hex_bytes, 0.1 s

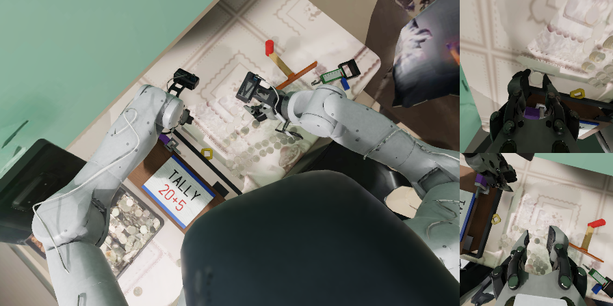R 56 863 283, -63 71 32, 45 0 89, 36. L -144 967 271, 9 98 18, 89 0 -45, 22. Camera 1054, 0 99 16, 100 0 0

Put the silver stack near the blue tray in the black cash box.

800800800800800800B327FC7EE7BD800800800FFF
